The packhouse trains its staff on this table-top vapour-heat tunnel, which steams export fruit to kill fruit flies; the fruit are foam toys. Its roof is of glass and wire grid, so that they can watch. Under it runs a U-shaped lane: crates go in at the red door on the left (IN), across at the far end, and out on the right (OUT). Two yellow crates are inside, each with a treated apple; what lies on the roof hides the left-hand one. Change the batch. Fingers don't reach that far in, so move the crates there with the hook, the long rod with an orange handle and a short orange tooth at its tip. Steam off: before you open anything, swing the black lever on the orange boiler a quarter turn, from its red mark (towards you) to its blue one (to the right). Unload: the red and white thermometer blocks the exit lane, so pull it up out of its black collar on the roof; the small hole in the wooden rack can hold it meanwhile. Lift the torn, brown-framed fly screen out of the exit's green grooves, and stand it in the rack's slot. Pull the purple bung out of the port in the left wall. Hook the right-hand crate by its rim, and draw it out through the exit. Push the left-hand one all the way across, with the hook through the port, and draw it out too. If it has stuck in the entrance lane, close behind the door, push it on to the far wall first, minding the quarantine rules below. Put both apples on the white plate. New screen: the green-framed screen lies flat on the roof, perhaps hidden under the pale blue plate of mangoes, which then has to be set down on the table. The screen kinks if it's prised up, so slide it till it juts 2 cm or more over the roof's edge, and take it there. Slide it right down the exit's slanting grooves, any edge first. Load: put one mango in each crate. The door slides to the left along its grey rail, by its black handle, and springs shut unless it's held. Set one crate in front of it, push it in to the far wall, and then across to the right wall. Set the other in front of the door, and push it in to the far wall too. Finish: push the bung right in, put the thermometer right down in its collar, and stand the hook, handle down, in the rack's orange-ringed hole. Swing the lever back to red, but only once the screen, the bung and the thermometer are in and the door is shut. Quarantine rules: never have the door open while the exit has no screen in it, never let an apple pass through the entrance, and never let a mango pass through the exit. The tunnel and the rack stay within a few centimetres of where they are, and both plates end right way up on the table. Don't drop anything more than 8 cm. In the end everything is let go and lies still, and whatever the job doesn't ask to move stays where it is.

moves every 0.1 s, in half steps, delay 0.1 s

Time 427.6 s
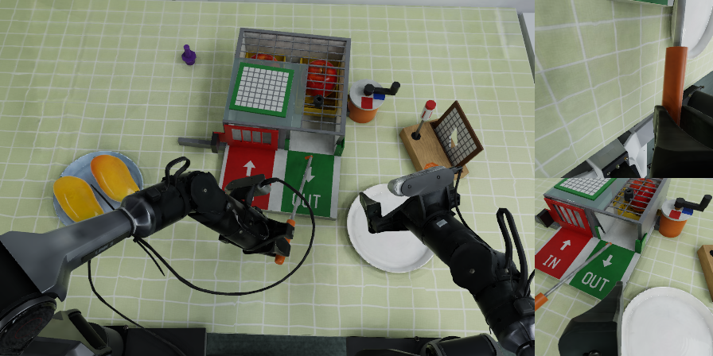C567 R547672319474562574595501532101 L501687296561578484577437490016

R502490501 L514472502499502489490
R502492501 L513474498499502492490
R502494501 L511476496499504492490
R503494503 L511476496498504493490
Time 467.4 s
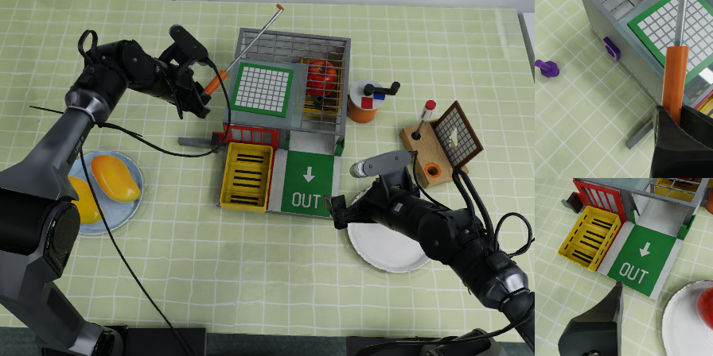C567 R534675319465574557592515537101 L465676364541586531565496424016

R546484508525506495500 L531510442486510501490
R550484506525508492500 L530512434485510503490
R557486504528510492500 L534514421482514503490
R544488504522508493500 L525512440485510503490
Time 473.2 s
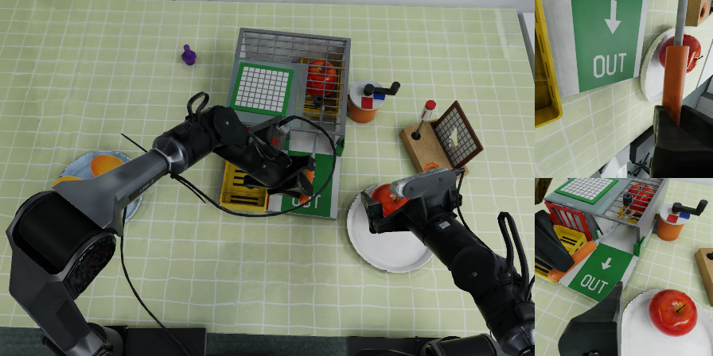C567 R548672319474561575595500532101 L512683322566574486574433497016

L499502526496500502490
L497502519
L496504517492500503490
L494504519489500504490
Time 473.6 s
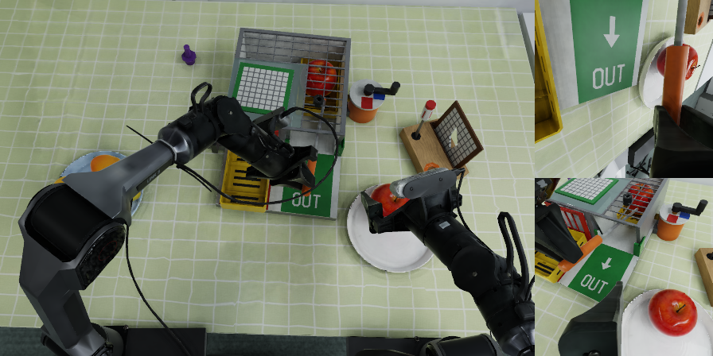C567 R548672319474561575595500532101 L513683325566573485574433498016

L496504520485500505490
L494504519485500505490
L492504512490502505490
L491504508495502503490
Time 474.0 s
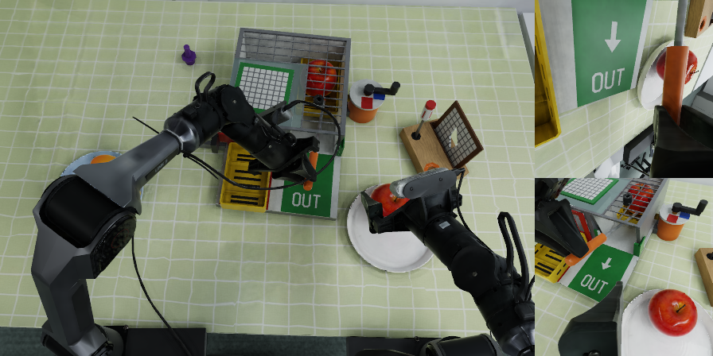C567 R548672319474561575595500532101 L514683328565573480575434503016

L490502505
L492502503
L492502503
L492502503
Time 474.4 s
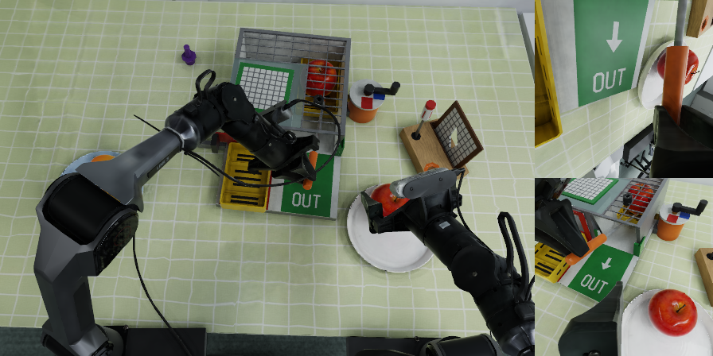C567 R548672319474561575595500532101 L513684328565573480575434503016

L493502505
L496502502
hold
hold
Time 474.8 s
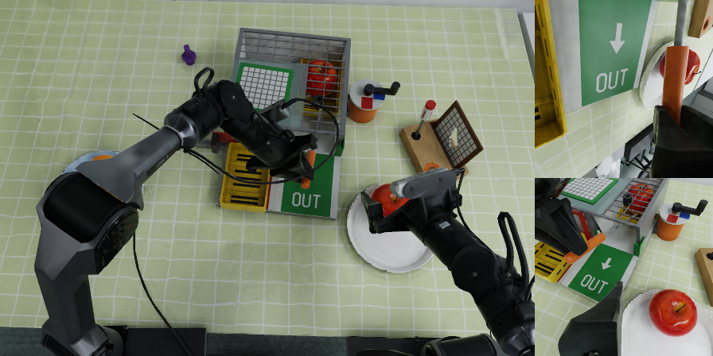C567 R548672319474561575595500532101 L513684328564574479576435503016

hold
L499500489
L500502476
L496504462
L494498452503502500490
L491498440
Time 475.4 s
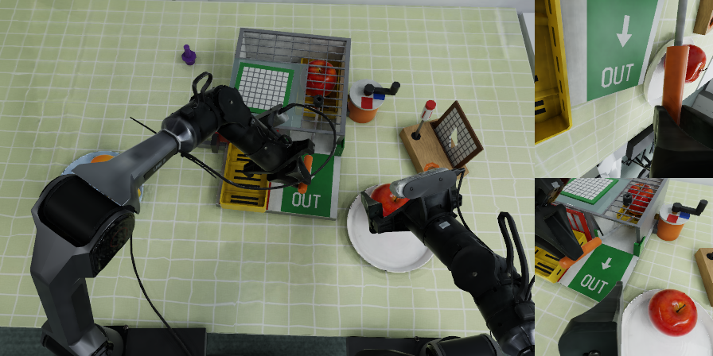C567 R548672319474561575595500532101 L511685325563574479577436503016

L489500430500506497490
L487500429500506497490
L487498429500508497490
L487500429501506498490
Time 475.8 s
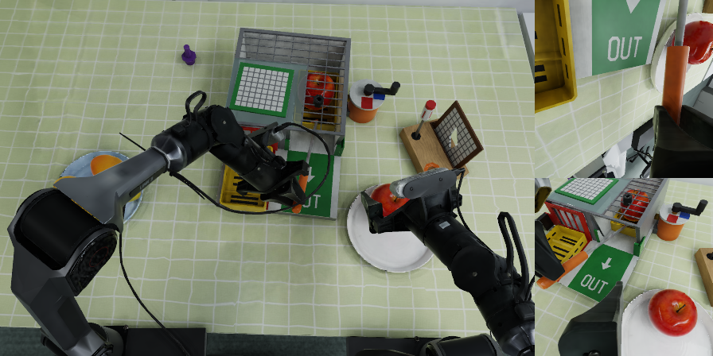C567 R548672319474561575595500532101 L508685316563574477577436501016

L486500427501506498490
L486500427501506498490
L486500427500506497490
L485500429500508497490
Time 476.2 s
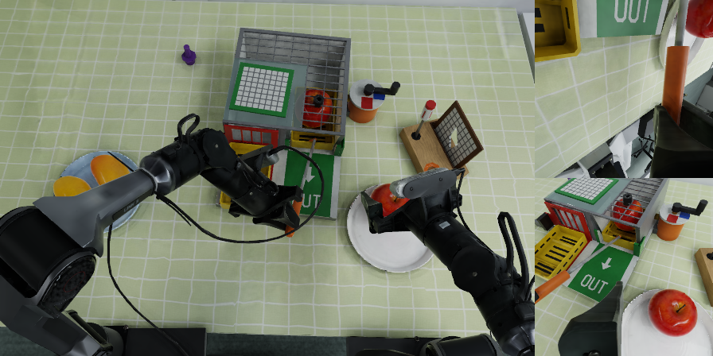C567 R548672319474561575595500532101 L504685303562575475577436498016

L485500429500508497490
L485500429501506498490
L483500428501506498490
L485500429503506497490
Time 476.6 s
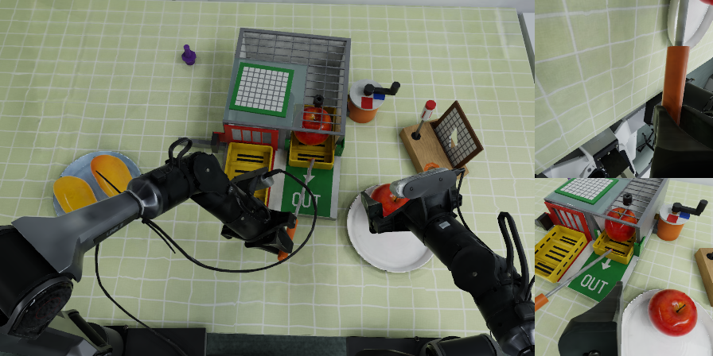C567 R548672319474561575595500532101 L502685294561574473576436495016

L483500430503506497490
L483500430503506497490
L484500433501506498490
L491500452
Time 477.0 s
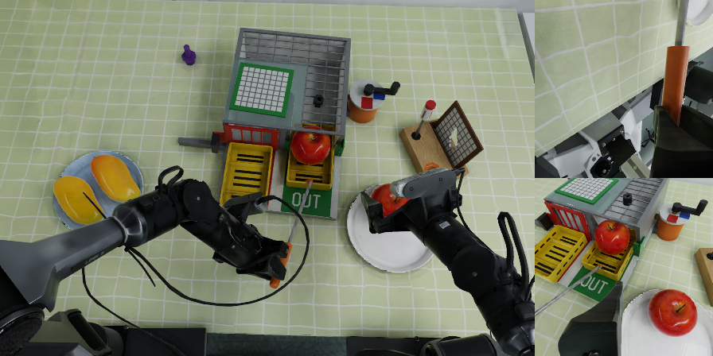C567 R548672319474561575595500532101 L498685281560574470576436492016

L493500459
L493500462501502498490
L490500462
L492500467
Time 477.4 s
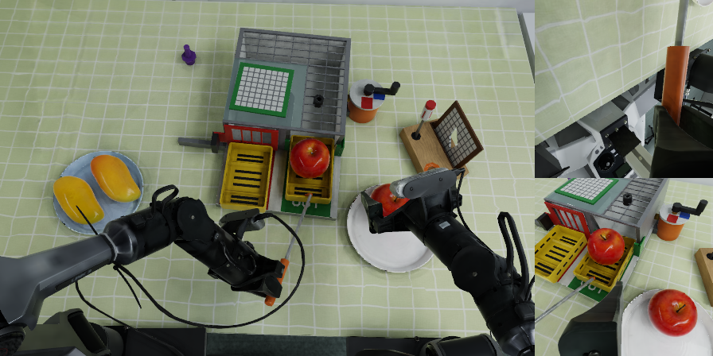C567 R548672319474561575595500532101 L497686276559575469576436490016

L493500471500500497490
L495500475
L495500478500502497490
L495500478
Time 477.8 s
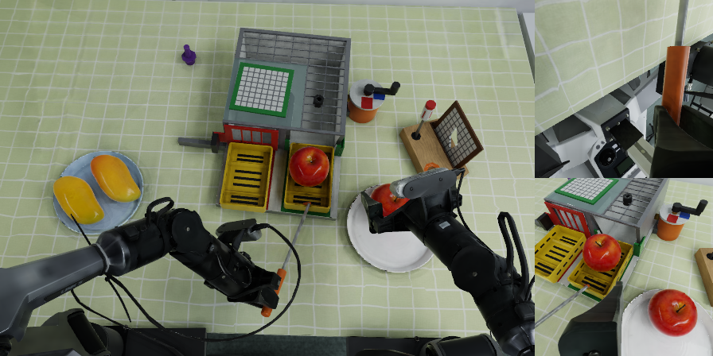C567 R548672319474561575595500532101 L495686272559574469576435490016

L495500478
L495500478
L497500485
L498500490
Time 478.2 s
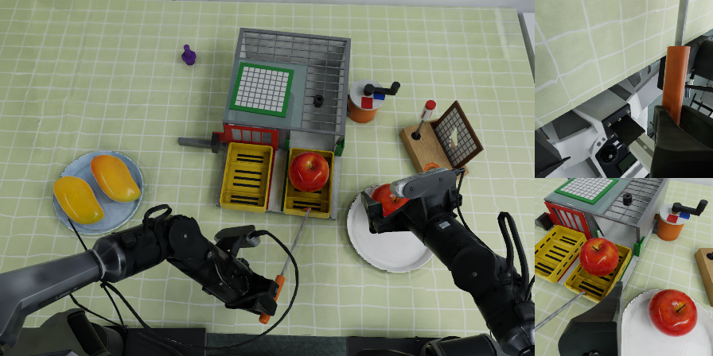C567 R548672319474561575595500532101 L495686270559574468575435488016

L500500494
L500500494
L500500494
L500498494
L501498496
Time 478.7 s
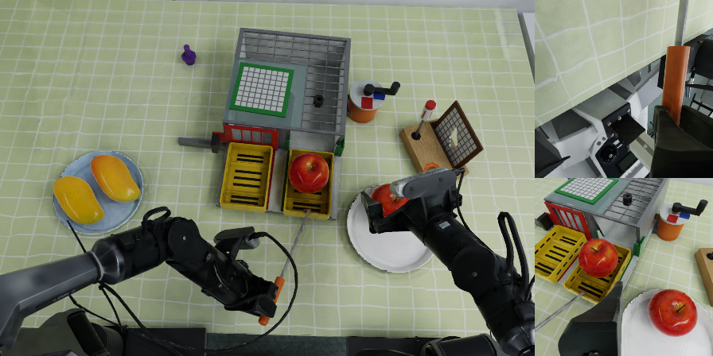C567 R548672319474561575595500532101 L494686269559574468575435489016

hold
hold
hold
hold
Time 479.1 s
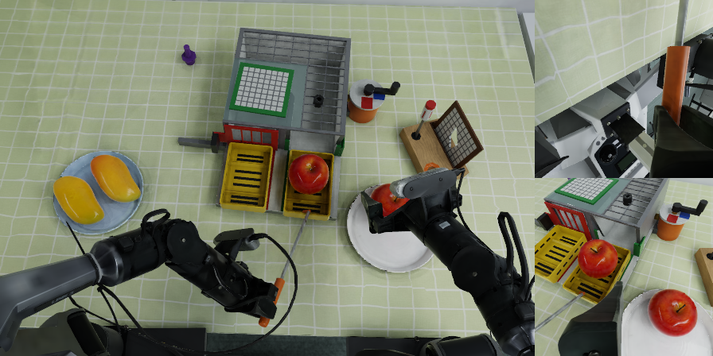C567 R548672319474561575595500532101 L495685269560574468575435489016

L500494506507500498490
L502486510511498496490
L496476486517498496490
L490470462521500494490
L483476459506494508490
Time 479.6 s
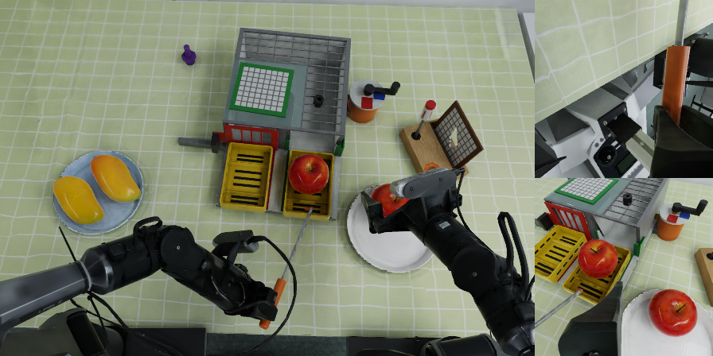C567 R548672319474561575595500532101 L494681265562574473573433484016

L479486466492488522490
L476498479486482535490
L473500482485482539490
L469506487489482541490
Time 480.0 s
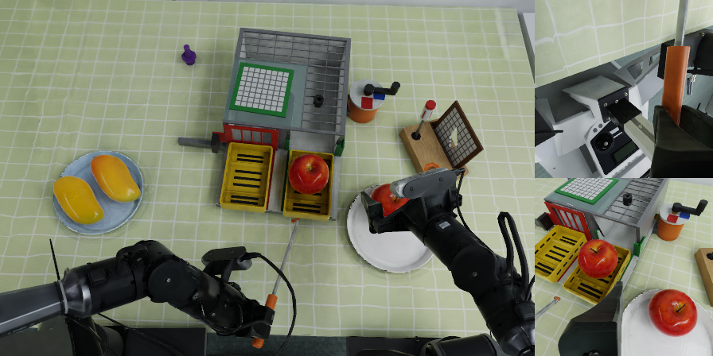C567 R548672319474561575595500532101 L491680260553580473582444494016

L465512491492480543490
L466516500495476543490
L468520507498472543490
L475522513503468539490
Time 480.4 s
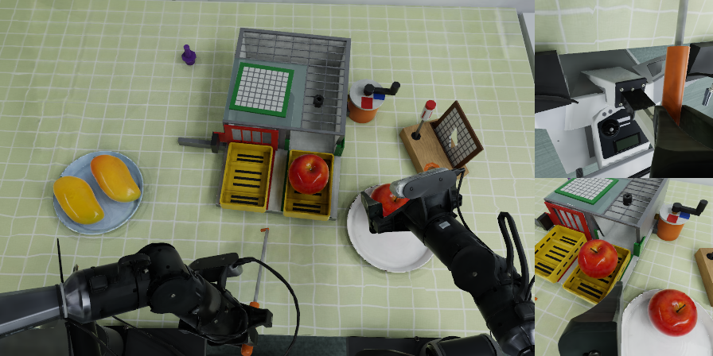C567 R548672319474561575595500532101 L486681258538589475592463508016

L483524517506466536490
R484500507494494500500 L495530525510464532490
R466500513487488500500 L502534531514462530490
R441502520477480499500 L504544535521468531490
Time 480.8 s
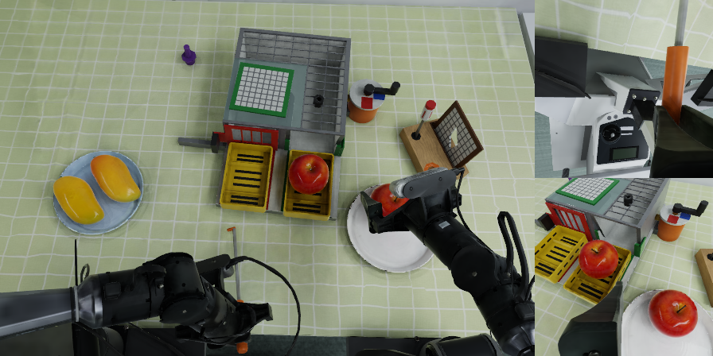C567 R546671320473561574594500534101 L484685260525595484595479525016

R425508523470476498500 L505552541527474533490
R421516524466476494500 L501554545533486536490
R421524524462478489500 L497552547535494536490
R424532524462482483500 L495554546535500530490
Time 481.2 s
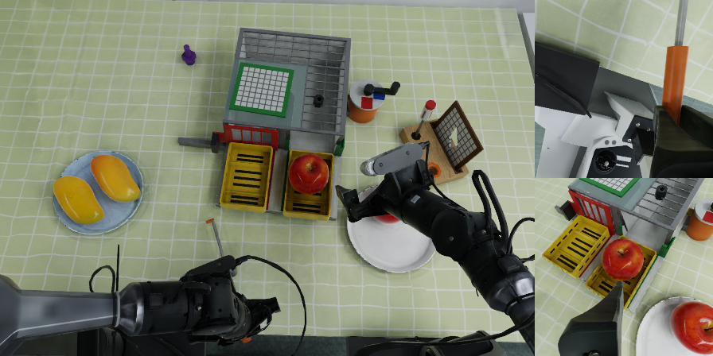C567 R533672325465574558588505547101 L484694265508600500594492533016

R434534522466486481500 L493554544532502527490
R456530515475490484500 L494542534524502518490
R467528511479494485500 L499540526515500510490
R471526512482496484500 L502540520509500505490
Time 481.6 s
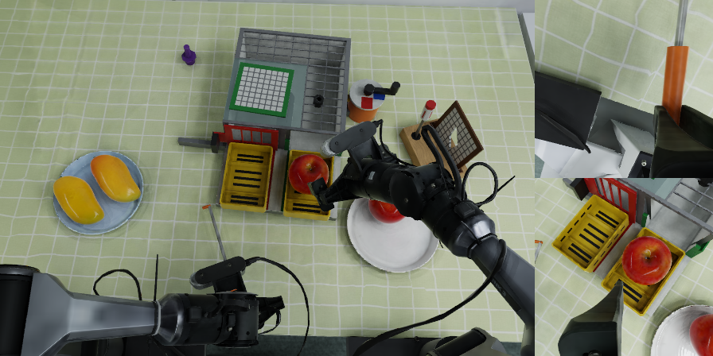C567 R524677328469585543585504552101 L483701269497599513595499532016

R474524512485498484500 L501542517505500504490
R478520510488498487500 L500538516
R485516508491500489500 L500532516
R490514505494500492500 L497528516
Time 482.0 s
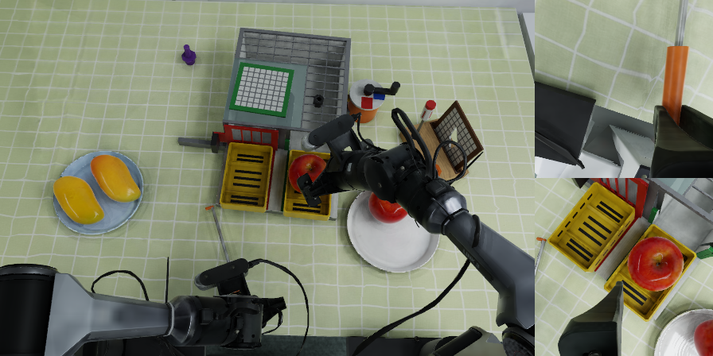C567 R520680330474589537584502554101 L484706269497599513595499531016

R492512503495500493500 L497526516
R492512503495500493500 L497526516
R492510506494500492500 L495526515
R493510505494500495500 L495524515
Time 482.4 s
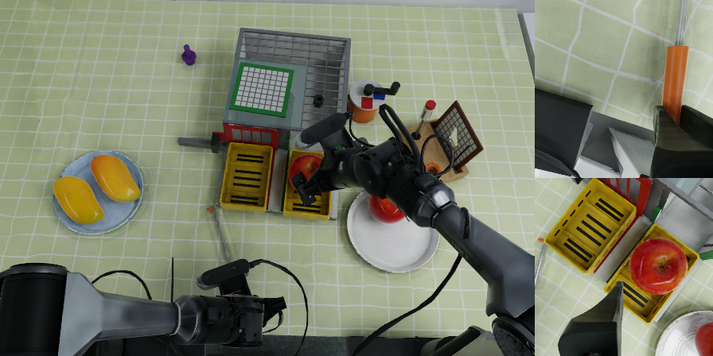C567 R518681331477590536585500553101 L484709270497599513595499531016

R496508502495500496500 L495518515
R497508500 L497514513
R500506500 L495510512
R500504500 L495510512
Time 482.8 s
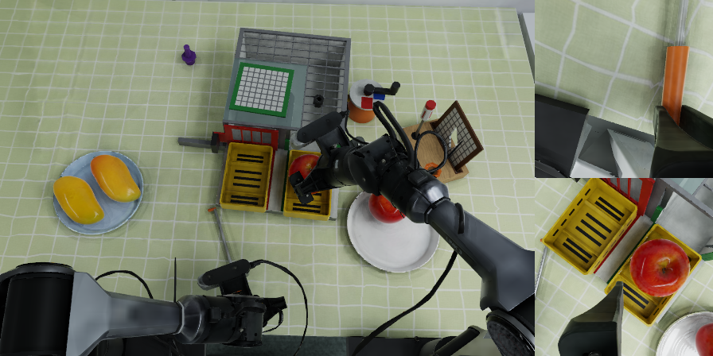C567 R518681331478591535585499553101 L484710270497599513595498531016

R500504500 L495510512
R500504500 L494510513
L495506509
L496504505
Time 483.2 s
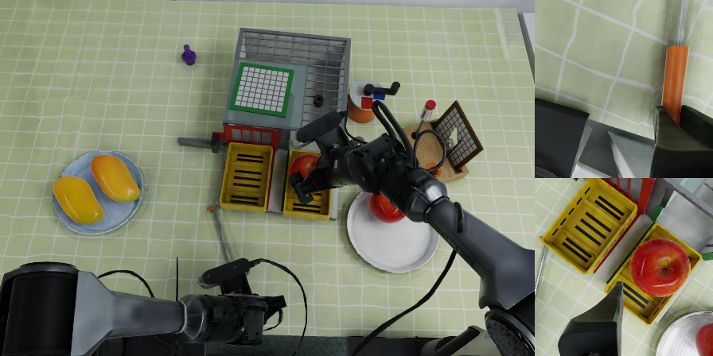C567 R518682331479591535585499553101 L484711271496599514595499531016

hold
hold
hold
R493520508
R490540515
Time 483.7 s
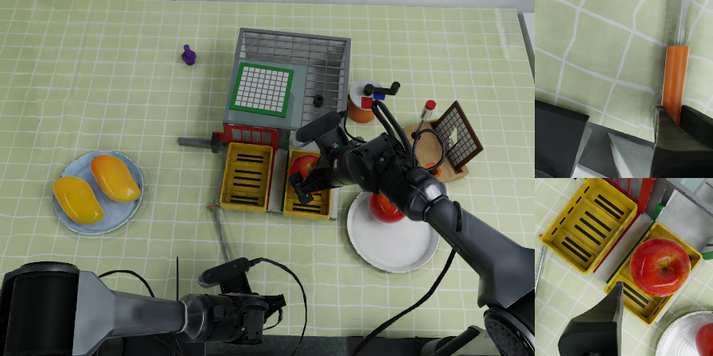C567 R518683331479592534585499553101 L483711271496599514595499531016

R490534515
R490536515
R492536512
R492538512
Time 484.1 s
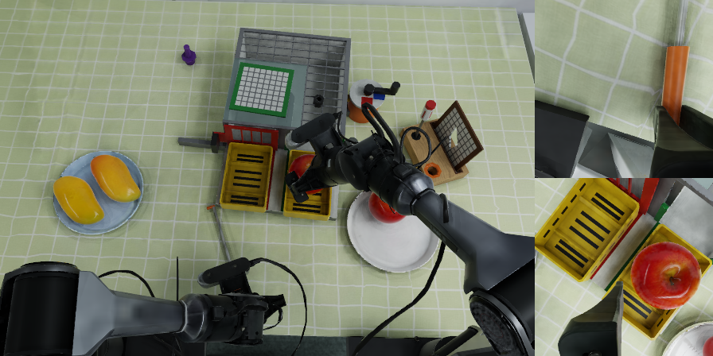C567 R516688334479592534585499553101 L483711271496599514595499532016

R492534509
R493528508
R495522506
R496520505
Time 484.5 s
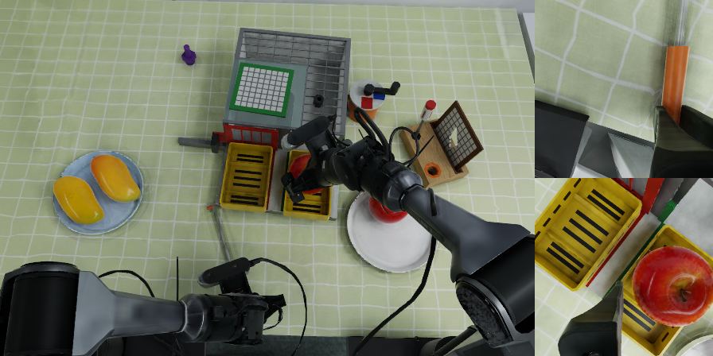C567 R515693335479592534585499553101 L483711271496599514595499532016

R497520503
R497520503
R497520503
R499514502
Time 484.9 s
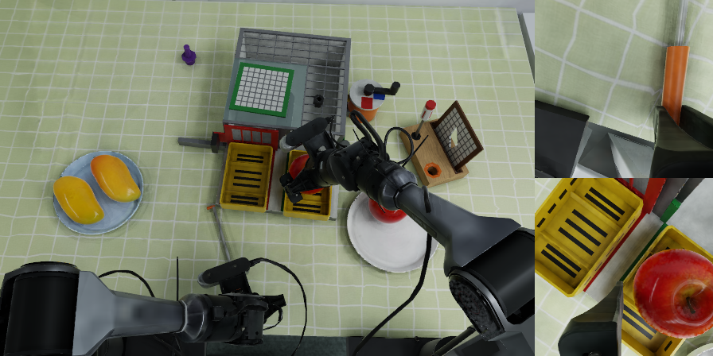C567 R515696336479592534585499553101 L483711271496599514595499532016

R500508500
R500506500
R501504498
R500504497500500500467
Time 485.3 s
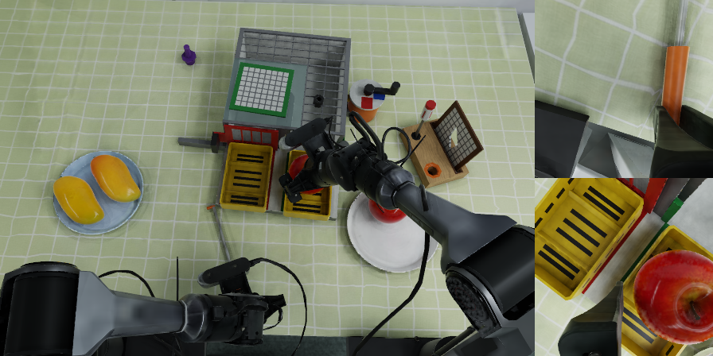C567 R515696336480592534585499553101 L483711271496599514595499532016

R500504497500500500467
R500502497500500500481
R500502500500500500492
R500502500500500500493
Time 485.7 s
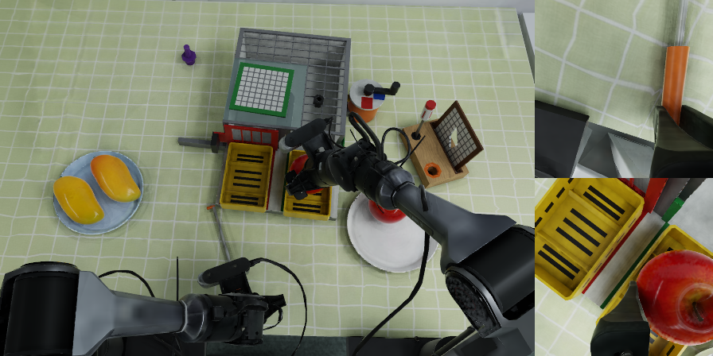C567 R514697336479592534585499553075 L483711271496599514595499532016

R501502498500500500493
hold
hold
hold
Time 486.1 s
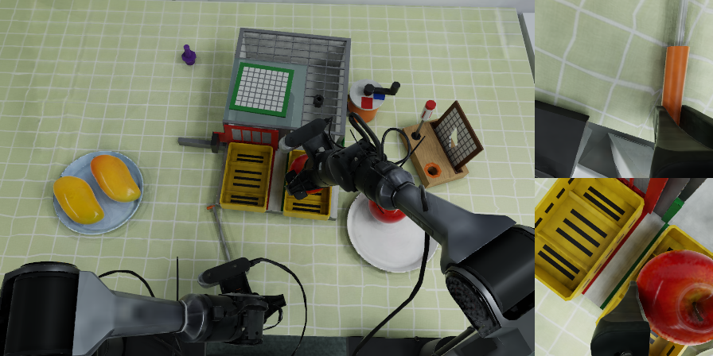C567 R514697336479591535585499553075 L483711271496599514595499532016

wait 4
R501472498
R501444498
R515410495500502500490
R525382495504504501490
R546400487507508504490
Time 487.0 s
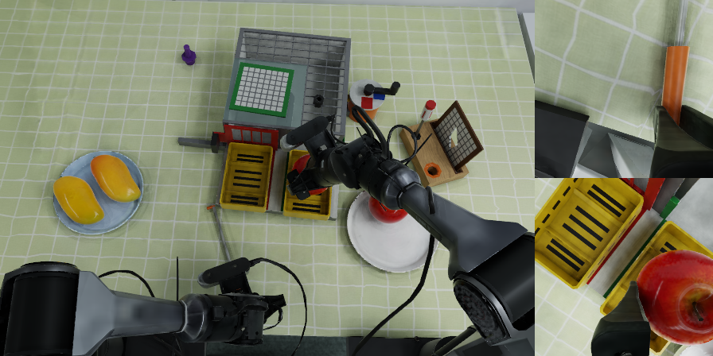C567 R516688334480593532585499553075 L483711271496599514595499532016

R566430478507512504504
R579454473507514504500
R557470480505510504490
R552474473505510504490
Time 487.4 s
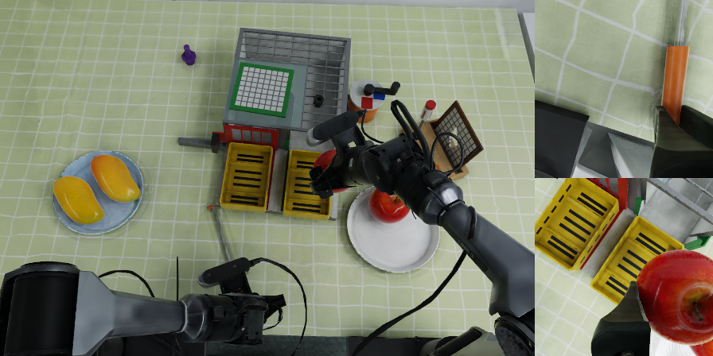C567 R527680330482591536588499547075 L483711271496599514595499532016

R556474466506510505504
R566474457507512504500
R548478472507510504490
R541486467503508503490
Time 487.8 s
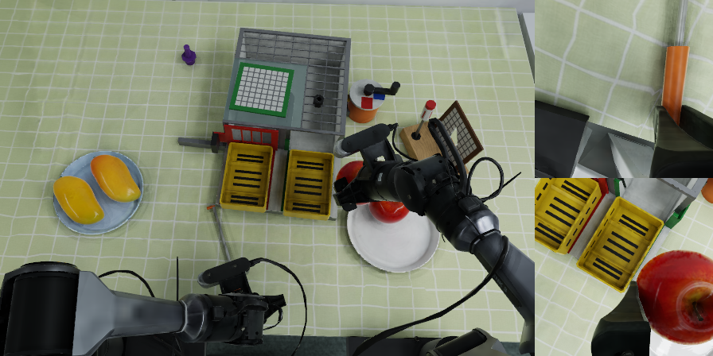C567 R537679323483591539591499541075 L483711271496599514595499532016

R543494456499508502504
R551498441497508500500
R538498456497506500490
R535504456497508500490
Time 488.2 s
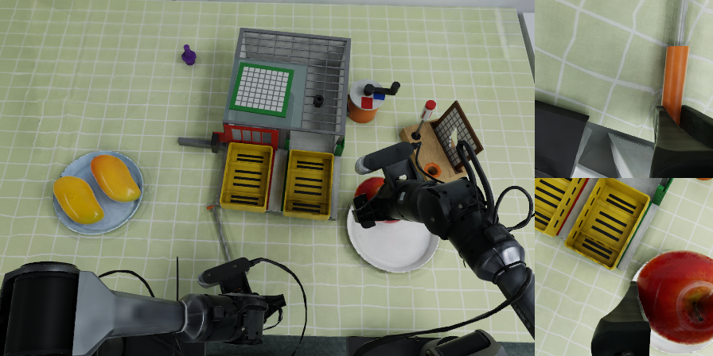C567 R544680315486592537593499537075 L483711271496599514595499532016

R538512453496510502504
R545520444494512500500
R534512458496510502490
R534520469502512501490
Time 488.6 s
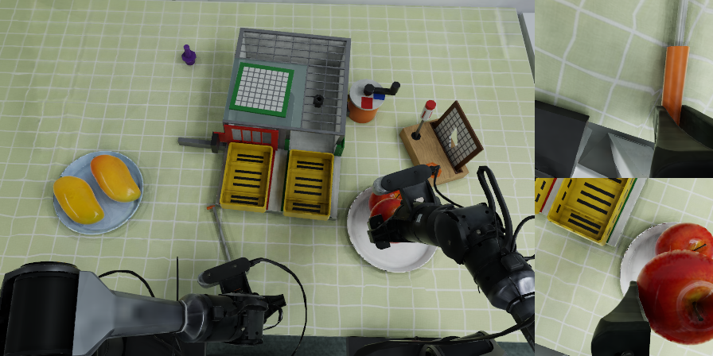C567 R550684307488593535595500532075 L483711271496599514595499532016

R541532474506518500504
R545538478508520499500
R532524490510516501490
R520520504510510501490
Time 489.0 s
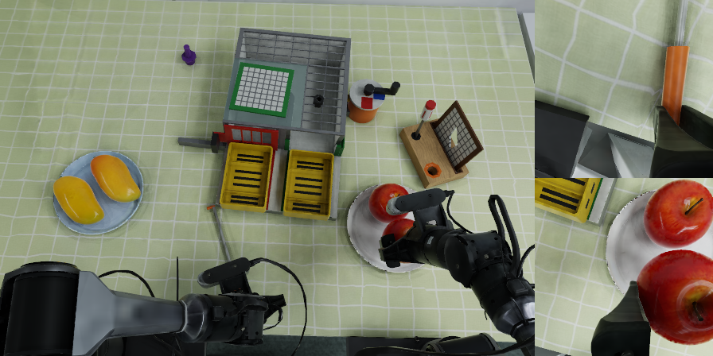C567 R557692300492594535597500523075 L483711271496599514595499532016

R511522512510506501504
R507524514509506502500
R505522512507504501490
R502512513504502501490
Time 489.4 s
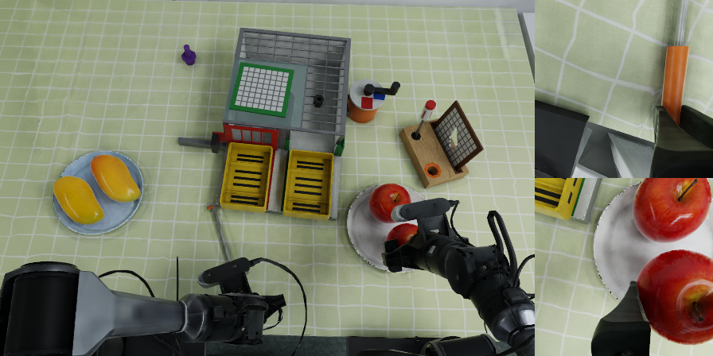C567 R559696300493592538598499520075 L483711271496599514595499531016

R500510513504502501504
R500510513
R498510511504502501490
R498510511
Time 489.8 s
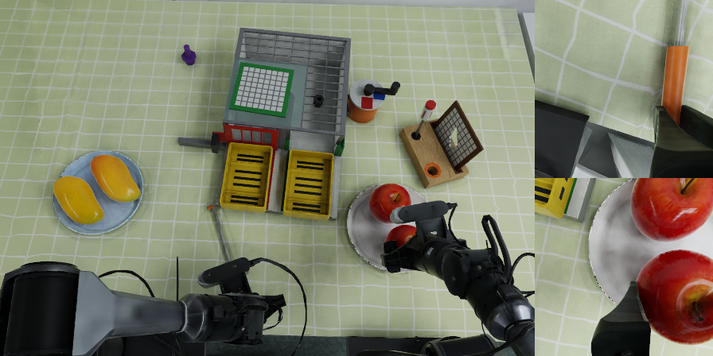C567 R559699301494592539598499519075 L483711271496599514595499531016

R498510511503500503504
R498508511
R497502510503500500490
R499498510
